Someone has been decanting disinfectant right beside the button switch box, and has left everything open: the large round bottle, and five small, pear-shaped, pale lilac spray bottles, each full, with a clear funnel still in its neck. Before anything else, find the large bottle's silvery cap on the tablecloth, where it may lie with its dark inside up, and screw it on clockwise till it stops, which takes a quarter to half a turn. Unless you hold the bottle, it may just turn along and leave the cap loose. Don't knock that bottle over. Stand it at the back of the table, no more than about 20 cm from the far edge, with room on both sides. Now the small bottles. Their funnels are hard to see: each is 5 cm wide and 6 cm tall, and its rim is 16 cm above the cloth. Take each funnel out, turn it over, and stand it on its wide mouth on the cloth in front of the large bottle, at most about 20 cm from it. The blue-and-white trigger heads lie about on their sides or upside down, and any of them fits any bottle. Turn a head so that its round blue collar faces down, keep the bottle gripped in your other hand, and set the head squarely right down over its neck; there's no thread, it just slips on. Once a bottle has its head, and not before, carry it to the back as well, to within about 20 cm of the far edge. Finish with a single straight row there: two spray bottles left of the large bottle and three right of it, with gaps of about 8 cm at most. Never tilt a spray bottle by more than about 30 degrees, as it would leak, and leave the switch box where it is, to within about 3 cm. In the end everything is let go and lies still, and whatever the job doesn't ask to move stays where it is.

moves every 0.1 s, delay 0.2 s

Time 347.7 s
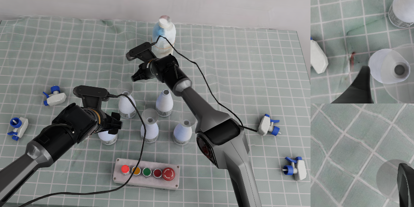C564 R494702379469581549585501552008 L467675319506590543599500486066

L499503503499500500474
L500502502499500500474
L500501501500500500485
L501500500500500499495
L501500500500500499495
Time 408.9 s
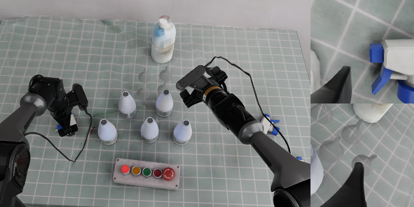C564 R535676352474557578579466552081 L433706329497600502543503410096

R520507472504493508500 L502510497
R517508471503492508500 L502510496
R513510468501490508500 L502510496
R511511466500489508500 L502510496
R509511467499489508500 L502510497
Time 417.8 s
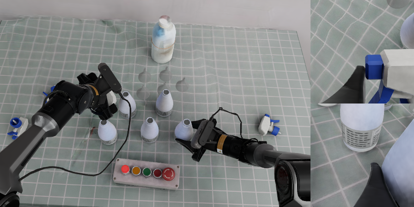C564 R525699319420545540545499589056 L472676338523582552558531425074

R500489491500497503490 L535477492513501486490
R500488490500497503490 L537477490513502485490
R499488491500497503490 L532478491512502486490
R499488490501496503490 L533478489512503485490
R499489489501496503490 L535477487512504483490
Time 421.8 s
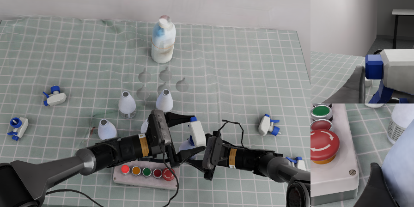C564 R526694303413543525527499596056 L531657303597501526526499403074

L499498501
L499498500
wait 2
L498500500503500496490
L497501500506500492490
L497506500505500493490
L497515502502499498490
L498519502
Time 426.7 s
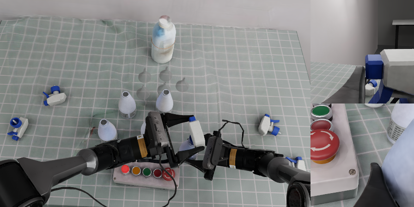C564 R527694303413543525527499596056 L530656303596492526526501403074

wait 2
L501501499500500499490
hold
L500506500
L500512501
L500515501
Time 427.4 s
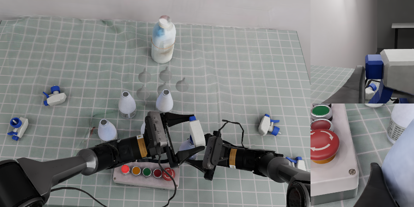C564 R527694303413543525527500596056 L530654303596489525525501403074

L500518500
L500518500
L500517500
L499516500
L499516500
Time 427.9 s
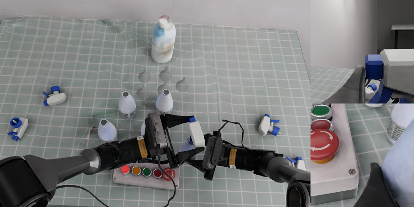C564 R527694303413543525527500596056 L531657303596489525525501403074

L499516500
L500516500
L500517500
L499517500
L499515500
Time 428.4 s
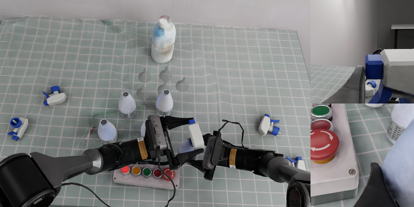C564 R527694303413543525527500596056 L531660303596488525525501403074

L499514500
L499514500
L499514500498499502490
L500514500498499503490
L500514500498499503490
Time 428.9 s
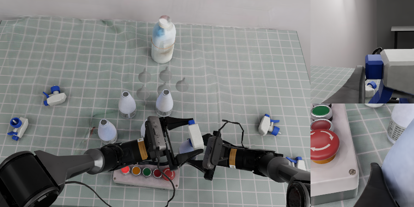C564 R527694303413543525527500596056 L530661303596486525525501403074

L499514500498499503490
L499513500498499503490
L500511500498499503490
R499498499 L500510500498500503490
R499497499 L501509500499500503490
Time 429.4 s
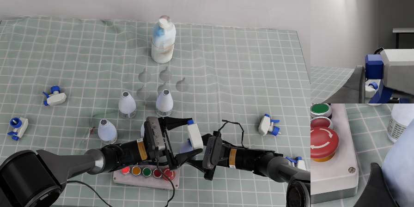C564 R527694303414544525528500596056 L530662304596487526527501404074

R499498500 L501506499
R499498500 L501498499
R499498500 L501498499
L501498499
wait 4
L501499500500500500521
L500499500500500500521
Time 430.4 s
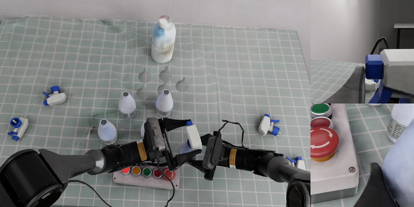C564 R527694303414544525528500596056 L530664304596489527527500404074

L500498500500500500514
R502505501 L500493499
R503506501 L500492499501501497500
R503505501 L500492499501501497500
R503505501 L500493499501501497500
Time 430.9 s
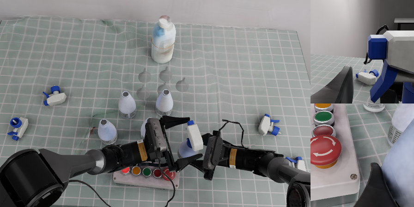C564 R526692303412541525527499596056 L530666304596493527527500404094

R502505501 L500494500
R501504500 L500495500
R501502500 L494498499500499500500
L488501498
L479503494499498502500
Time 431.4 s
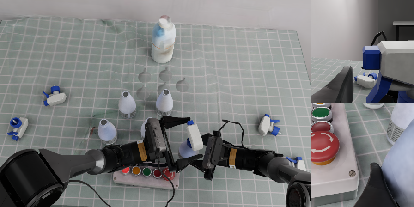C564 R526693303413543525528499596056 L530665303596491526526500404094

L473505492499499504500
R501501504500501500490 L466505497497495506500
R502501509 L462505502495491507500
R505500523500504500490 L462507510492486509500
R508499534500507500490 L462509517489483510500
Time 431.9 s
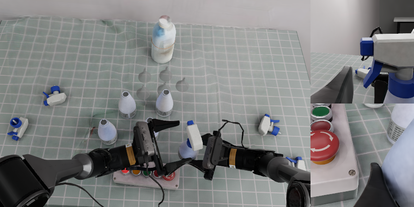C564 R527694304413543525528500596056 L520665301595495529529500404094

R510498541500509500490 L463510522488481510500
R510498543500511500490 L463510525487480510500
R510497544500511501490 L464511525486480510500
R511497545500511501490 L464511525486479510500
R511497545500511501490 L464511524486479510500
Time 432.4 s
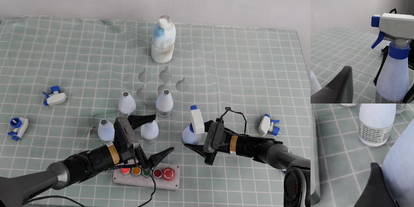C564 R530694318416544532536499593056 L507667309586512550551494414094

R511496545500512501490 L463510525486479510500
R511496545500512501490 L463508525486480509500
R511496545500512501490 L463507525486480508500
R511496545500511501490 L463507524486481508500
R511495545500511501490 L463508524486481508500
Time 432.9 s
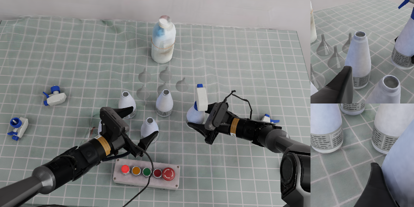C564 R535694337422544544549499587056 L493671320565535567574490434094

R510495545501511501490 L462509522485481508500
R510494545501511502490 L461510521485482507500
R510494545501511502490 L460512519484483507500
R509494545501512502490 L459514518484483507500
R508494545501512501490 L458517517482483506500
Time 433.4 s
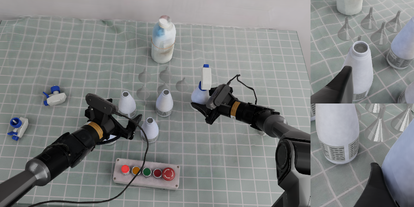C564 R540695354428544554559499580056 L478674329543554572589488456094

R507494545501511501490 L458520516481484505500
R505494545501511501490 L458521515480485505500
R504494546501511501490 L459521514480486505500
R502494545501511501490 L459521513479486504500
R500494545501511502490 L458521512479487503500
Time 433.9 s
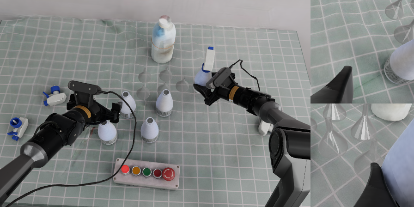C564 R543696369435544562569499573056 L464679337524571566597488478094

R500493531501508502490 L471516507485491502500
R499492531501508502490 L471516506485492502500
R498491534501509501490 L468517507484491502500
R498490529502508501490 L473514505486492501500
R497488530502508501490 L470516505485492501500
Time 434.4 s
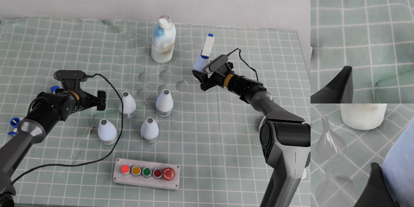C564 R543698383441544568576500565056 L450684342512584553599489495094

R497487534502509501490 L467517506483491500500
R498486529502508501490 L472515504486493500500
R498487530502508500490 L470516504485492500500
R497488532502508500490 L467518504483491500500
R497488527502508500490 L473515503486492500500
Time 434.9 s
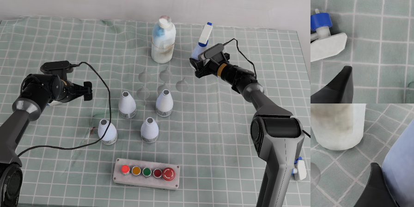C564 R541698394448544573582501558056 L439689346505592538599491508094

R498493522501507500490 L471516502485492500500
R499496519502506500490 L471515502486492500500
R500498518502505500490 L471515502486492500500
R501495513502504500490 L479511498489494500500
R502493509503503500490 L483510497490495500500
